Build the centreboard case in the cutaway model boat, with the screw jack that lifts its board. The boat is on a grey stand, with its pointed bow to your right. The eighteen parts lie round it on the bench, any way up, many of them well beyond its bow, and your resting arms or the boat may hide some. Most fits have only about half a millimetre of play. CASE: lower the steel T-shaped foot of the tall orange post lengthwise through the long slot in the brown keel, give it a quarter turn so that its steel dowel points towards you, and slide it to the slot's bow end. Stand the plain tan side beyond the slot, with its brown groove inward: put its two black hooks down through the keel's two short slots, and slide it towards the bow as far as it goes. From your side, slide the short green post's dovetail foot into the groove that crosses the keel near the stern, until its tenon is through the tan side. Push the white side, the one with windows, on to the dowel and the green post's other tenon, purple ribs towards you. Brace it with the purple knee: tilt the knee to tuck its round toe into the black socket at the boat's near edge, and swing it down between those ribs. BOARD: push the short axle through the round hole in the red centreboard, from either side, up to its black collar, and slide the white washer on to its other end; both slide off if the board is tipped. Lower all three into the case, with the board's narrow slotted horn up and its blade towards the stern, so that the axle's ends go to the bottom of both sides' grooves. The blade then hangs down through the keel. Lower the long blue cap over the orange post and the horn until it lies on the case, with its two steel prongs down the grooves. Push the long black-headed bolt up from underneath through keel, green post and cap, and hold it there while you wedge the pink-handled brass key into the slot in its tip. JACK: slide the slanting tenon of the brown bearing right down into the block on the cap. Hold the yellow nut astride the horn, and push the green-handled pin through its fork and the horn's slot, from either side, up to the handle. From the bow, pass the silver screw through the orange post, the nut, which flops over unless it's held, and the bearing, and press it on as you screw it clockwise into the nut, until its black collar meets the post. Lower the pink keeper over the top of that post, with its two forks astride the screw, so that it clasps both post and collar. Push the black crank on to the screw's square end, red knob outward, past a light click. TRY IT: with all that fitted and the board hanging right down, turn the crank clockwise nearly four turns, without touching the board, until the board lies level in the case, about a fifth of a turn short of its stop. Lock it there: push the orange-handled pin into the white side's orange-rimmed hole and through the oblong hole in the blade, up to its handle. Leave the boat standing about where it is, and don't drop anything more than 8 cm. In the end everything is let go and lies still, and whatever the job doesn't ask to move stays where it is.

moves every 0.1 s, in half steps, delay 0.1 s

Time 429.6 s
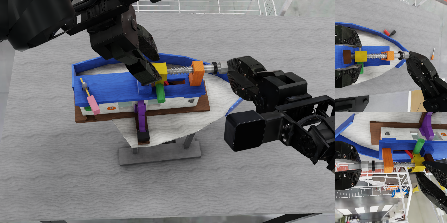C565 R543647338464556575493419558012e631598239 L509644332549587504511499401035e419586277

R492500498482500498490 L502482498
R490500498474498497490 L502488498
R490500498470498498490 L505490497
R490500498468500498490 L507490497
R490500498466500495490 L506490499
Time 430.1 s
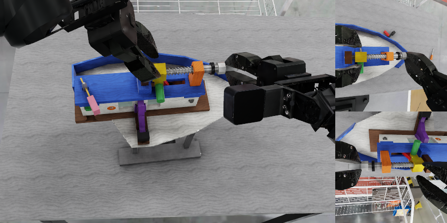C565 R542647337466572561491433574012e628599247 L508642332549587505511499401035e418585277

R490500498464500495490 L504490499
R492500498464500497490 L504492499
R494502499462500496490 L506492499
R494500501462500494490 L506492499
R496500501462498494490 L504492499
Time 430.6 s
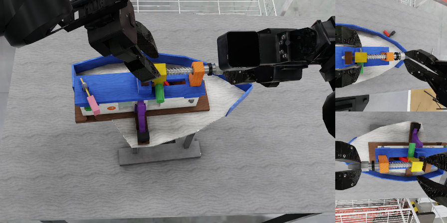C565 R541647336470589533489462592012e620598260 L508642332549587505511499401035e418585277

R496502499464498497490 L504492499
R496502499462500496490e456494546 L506492499
R496500499462500494490e450490547 L506492499
R496500499462500494490 L504492499
R496502499464500495490 L504492499
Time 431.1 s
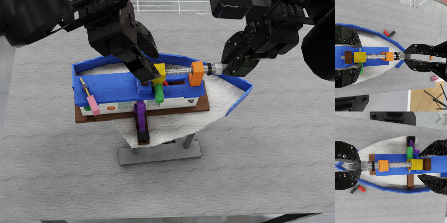C565 R540647336474596501487496599012e609594272 L508642332549587505511499401035e418585277

R496502499466500495490 L506492499
R496502497468498496490e452468533 L506492499
R496502497470498496490e453464529 L504492499e496488499
R496500497482500498490 L504492499e496488499
L502492500
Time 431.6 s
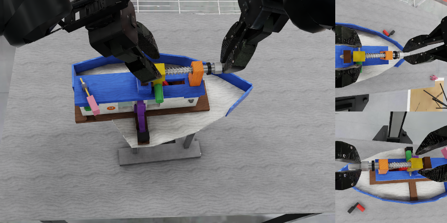C565 R540647336477594475488523597012e598589280 L508642332549587504511499401035e418584277

R496502497 L504492501
R496502497 L504492499
R496502497 L504492499
R496500497 L504492499
R496500497 L504492499
R496502497 L504492499
R496502497 L504494501
R496500497 L502496500
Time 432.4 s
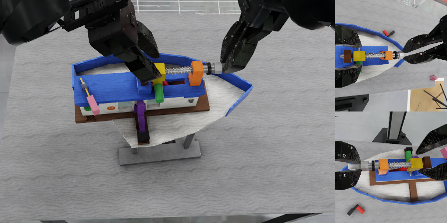C565 R540647336477594474488524596012e597588281 L508641332549587504511499401035e418584277

R496500497
R496500497
R496500497
R496502497
R496502497500498500525
R496500499500498500525
R498500500500500500521
R500500498500500498509
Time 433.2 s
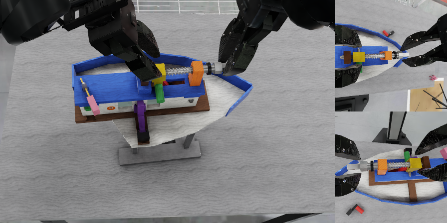C565 R540647336477594473487524596031e596588281 L509641332549587505511499401035e418583277

hold
hold
hold
hold
R504502503510500502500
R503502505520502504500
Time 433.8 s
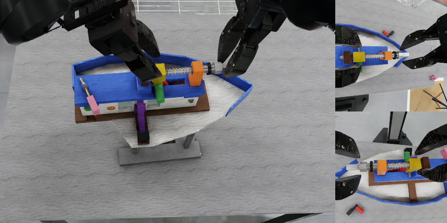C565 R540647336477594475487523597036e598588280 L509641332549587505510499401035e418583277

R502500502529502506500
R496498499535500507500e559496459
R495498495540498512500e568504448
R495498495544496513500
R491500492545496517500
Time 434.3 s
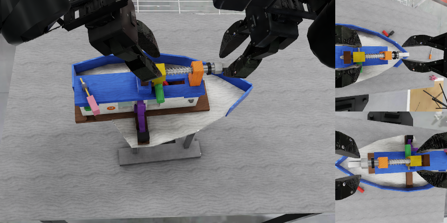C565 R540647338470595506489490599036e611589270 L509641332549587505510499401035e418583277

R488500489545494521500
R488500489545492521500
R488500489545490521500
R488500489545488521500
R490504490545488521500
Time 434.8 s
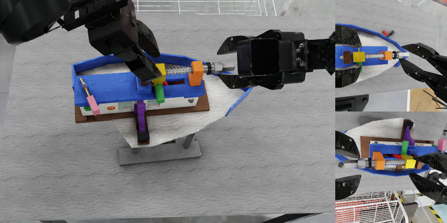C565 R538646338452577542490447584036e627594250 L509641332549587505510499401035e418583277

R489504492547488520500
R492506490547488518500
R494508491548488516500
R493508493550488514500
R497508493553494511500
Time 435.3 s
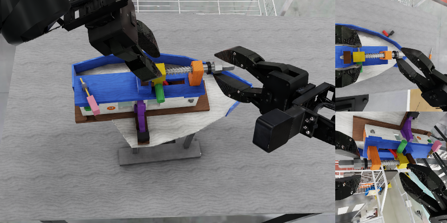C565 R535645338435541565494413549036e633595235 L509641332549587505510499401035e418583277

R503508496554498507500
R503508496554500507500
R500510498556500507500
R500510498556500507500
R502510498554500507500e476570518
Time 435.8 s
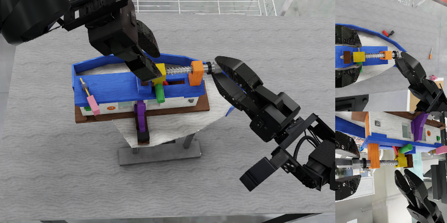C565 R535644338432497574502400498036e632602236 L509641332549587505510499401035e418583277

R504510499548502506500e475568513
R508508502542504504500
R505506503532502502500
R504510503524502503500
R504508503512502500500
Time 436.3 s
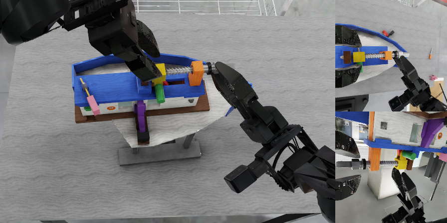C565 R535644337434465566507409459036e626616240 L509641332549587505510499401035e418583277

R502508500
hold
hold
R504504499500498498500
R506508499
R506506499
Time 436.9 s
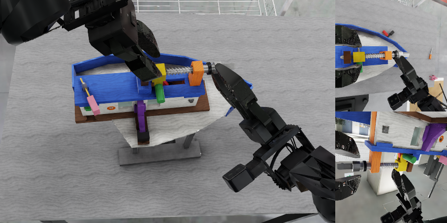C565 R535645337433464565506410456036e624618241 L509641332549587505510499401035e418583277

hold
R500500498500498500494
R500500500500498500494
R500500500500500500487
R500500500500500500487
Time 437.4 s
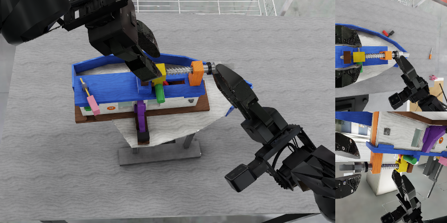C565 R536645337433464565506410456031e624618241 L509641332549587505510499401035e418583277

R500500500500500500487
R500502500500500500487
R500502500498500500488
R500502500498500500494
R500502500500500500494
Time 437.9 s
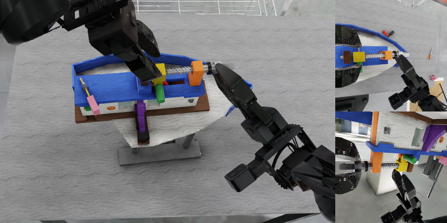C565 R536645337433463565506410456022e625617241 L509641332549587505510499401035e418583277

R500502500496500499494
R500504500492500498504
R498504500484500499500
R498504500476500497500
R496504499470498496500
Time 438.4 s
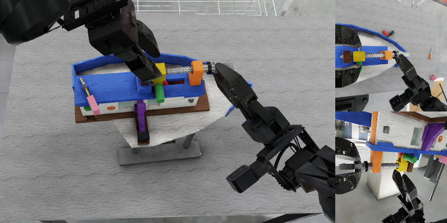C565 R536645337433469567505407463022e626615240 L509641332549587505510499401035e418583277

R494504499466498495500
R496504497460500494500
R496504497456500493500
R495504497458498496500
R495504497458498496500
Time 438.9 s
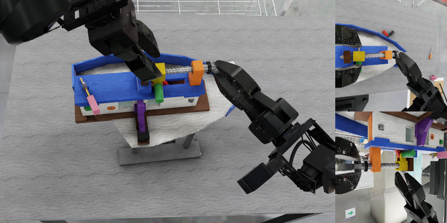C565 R535645337432496573501400496022e631604235 L509641332549587505510499401035e418583277

R495504497458498494500
R495502495458498494500
R495502495456500493500
R495502495458500496500
R497502495460498496500
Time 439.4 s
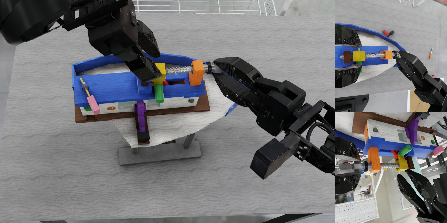C565 R535646337433528569496406534022e634597233 L509641332549587505510499401035e418583277

R497502495458498496500
R496502497458498494500
R496502499458498494500
R496502499458500496500
R496502499460500496500
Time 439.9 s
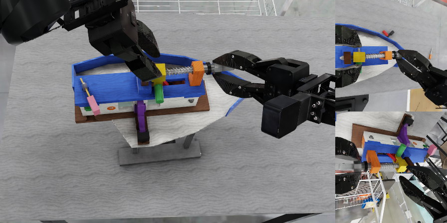C565 R535647337434555552491426567022e632596238 L509641332549587505510499401035e418583277

R496500499460500496500
R496500499458500496500e476526548
R496500499458500494500e471528553
R496500499460500496500
R496500499460500496500
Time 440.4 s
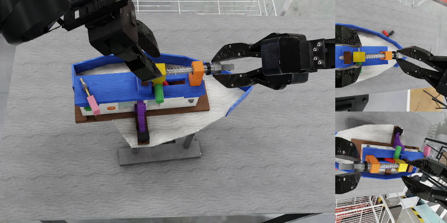C565 R535647336438574527488457589022e626600249 L509641332549587505510499401035e418583277

R496502499458500496500
R496502501458500496500
R498500502458500496500
R498500502458500496500
R498500502458500496500
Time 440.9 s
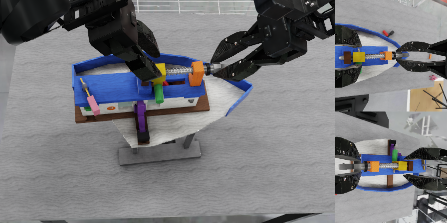C565 R535647335442581497486494599022e615601264 L509641332549587505510499401035e418583277

R498500502458502496500
R498500502458502494500
R497500504466500495500
R497502504474500497500
R498502502482500498500
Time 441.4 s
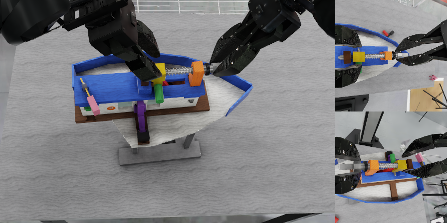C565 R535647335446578469487529595022e601598277 L509641332549587505510499401035e418583277

R498502502488500498500e483478515
Re494480507
hold
hold
hold
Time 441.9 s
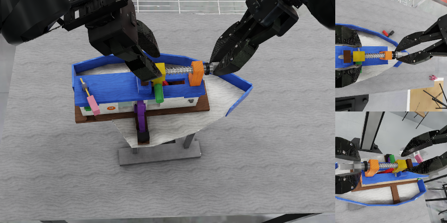C565 R535647335447576463487536592022e597596280 L509641332549587505510499401035e418583277

hold
R498502500502500500514
R498502500502500500513
R500500498500500502511
R504496501
R504496501
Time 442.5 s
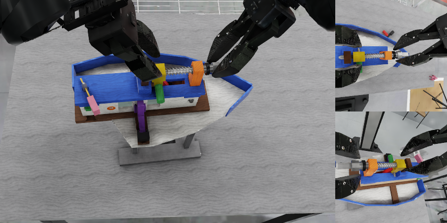C565 R534648335447576463487535593034e598596279 L509641332549587505510499401035e418583277

R504496501
R502496500
R502496500
R504494499512502500500
R506494499522502502500
R505492497531500506500
R501494496539500508500
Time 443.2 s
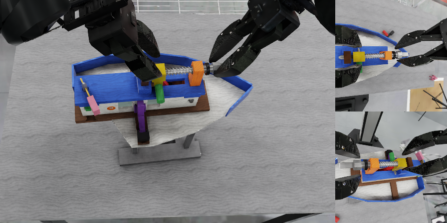C565 R535648336445579473488524596035e604596275 L509641332549587505510499401035e418583277

R499494494547500512500
R498494491552498517500
R500496490553496521500
R500496490552494525500
R500498490549492528500
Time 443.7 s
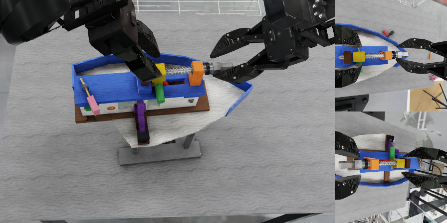C565 R534647337433574510488476596035e621600258 L509641332549587504510499401035e418583277

R502500490549490528500
R506504493551486529500
R507504493551484529500
R513510497554482527500
R513510498558478526500
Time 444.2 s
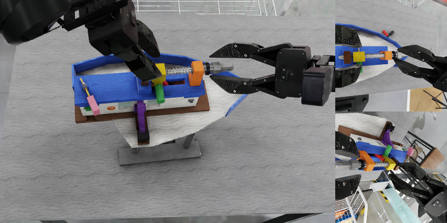C565 R533645336414540530491430570035e627604245 L509641332549587505510499401035e418583277

R510512500562476525500
R513508505565478521500
R516506509568484516500
R518502514571488512500
R512498511578492510500e470540508
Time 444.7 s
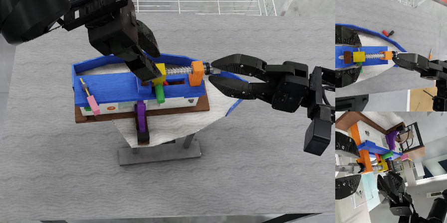C565 R533646334403506524499402518035e617618254 L509641332549587505510499401035e418583277

R509498506585496511500e482540488
R507498504596498511500e491540474
R505496497598498512500e491540474
R500494492592498511500
R499500496578500508500
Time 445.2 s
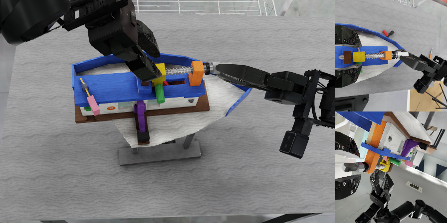C565 R535646336403481516508414449035e612627253 L509641332549587504510499401035e418583277

R502500502566502507500
R503502507556502507500
R505502507544504505500
R504500509534504503500
R507498507518502502500
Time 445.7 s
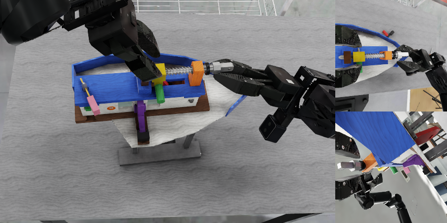C565 R534646335405470502513452413035e605634253 L509641332549587504510499401035e418583277

R505498507
R505496505
R503498505
R503498505
R503498505
R503498505
R503498505
R503498505
R503498505
R503498505
R504498503
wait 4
R502498502
hold
hold
R502500500500502500494
R502500500500502500494
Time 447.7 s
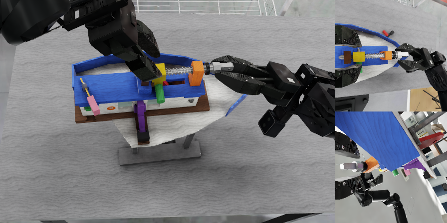C565 R534646336405469502512457411034e603634255 L509641332549587504510499401035e418583277

R500500498500500500487
R498500500500500500487
R498500500500500500487
R500500500500500500487
R500500500500500500494
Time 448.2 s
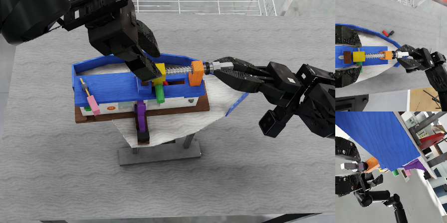C565 R535646336405469502512457411023e604634254 L509641332549587504510499401035e418583277

R500500500500500500494
R500500500496500499494
R498500500492500500504
R498500500484500499500
R498500500478500498500
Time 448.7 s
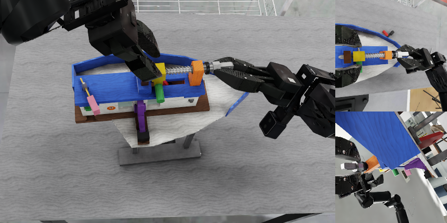C565 R535646336405470504512453412023e605634254 L509641332549587504510499401035e418583277

R498500498472498496500
R496500497466498495500
R496500499462500494500
R496500497460500494500
R498500498460498494500
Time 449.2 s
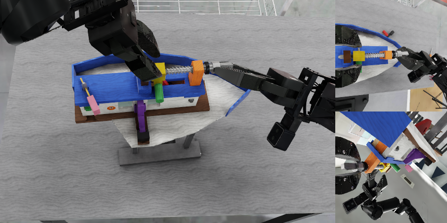C565 R534646336404476512509429430023e610630252 L509641332549587504510499401035e418583277

R498500500460498494500
R496500499460500494500
R496500499460500494500
R498500500460498494500
R498500500460498496500
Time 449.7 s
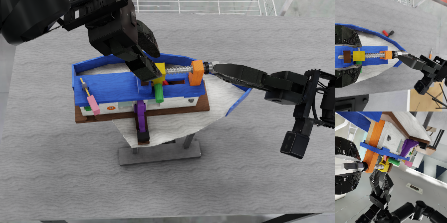C565 R534646336403486519505408461023e613626252 L509641332549587504510499401035e418583277

R498502500460500496500
R498502500460500496500
R498500500462500494500
R498500500460500494500
R498500500460498496500
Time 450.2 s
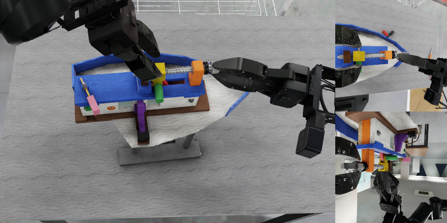C565 R534646336402499522500400497023e613623256 L509641332549587504510499401035e418583277

R498502500460498496500
R498502502460500496500e506476511
R498502500460500496500e511474506
R496504499460500494500
R496504499460500494500
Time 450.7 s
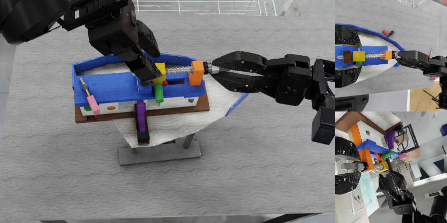C565 R534646336402511519496406533023e613618259 L509641332549587504510499401035e418583277

R496504499460500494500
R496504499458500496500
R496504499458500496500
R496502499460500494500
R496502499460498494500
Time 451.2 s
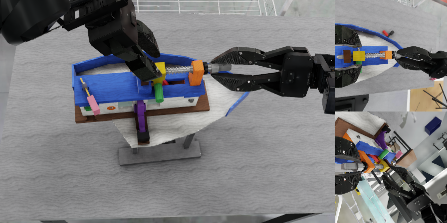C565 R534646336403522513492425565023e616613258 L509641332549587504510499401035e418583277

R496504499458498494500
R496504499458500494500
R496504497460500494500
R496504497460500496500
R496504499460500496500
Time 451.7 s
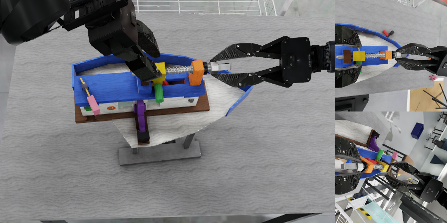C565 R534645336404529503488454588023e618609259 L509641332549587504510499401035e418583277

R496504499460500494500
R496504499458500494500
R496504497458500494500
R496504499460500494500
R496504499460498494500e482502519
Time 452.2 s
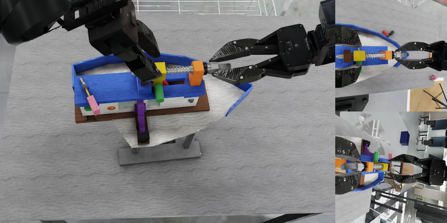C565 R533645335406533491487490599023e616606262 L509641332549587504510499401035e418583277

R498504500460498494500e479504522
R498504500460500494500
R498504500460500494500
R496504499458500494500
R498504500458500494500
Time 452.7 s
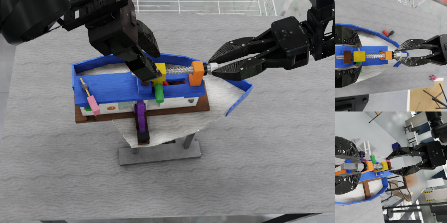C565 R533645335408532478487527595023e611605268 L509641332549587504510499401035e418583277

R498504500466500495500
R498506502474500497500
R498504500482500496500
R498504500488500498500
R498504500494500499500
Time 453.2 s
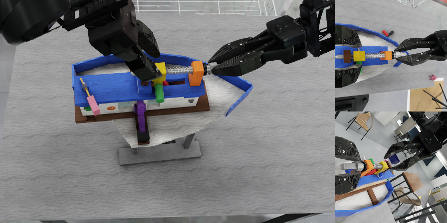C565 R533645335409529471488549586023e605604273 L509641332549587504510499401035e418583277

R496504499
R496504499
R496504499
R498504500
R498504500
R496504497
R496504497
R498504500
R498504500
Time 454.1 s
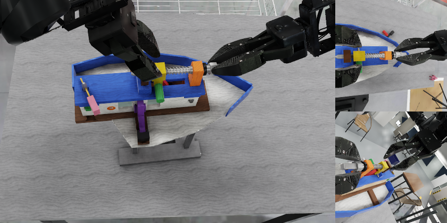C565 R533645335409528471488551585023e604604274 L509641332549587504510499401035e418583277

R498504500
R498504498
R498504498
R498504500
R498504500
R498504500
R496504497
R496504497
R498504500
R498504500
R498504498
R498504498
R498504500
R498504500
R498504498
R496504497
R498504500
R498504500
R498504498
R498504498
R498504500
R498504500
R498504498
R496504497
R496504499
R498504500
R498504498
R498504498500500500514
R498504498500500500514
R498504498498498500511
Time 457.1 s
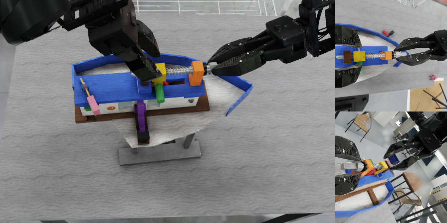C565 R533645335409528471488551585028e604604274 L509641332549587504510499401035e418583277

R500502500500498500505
hold
hold
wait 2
R506496501
R513492505
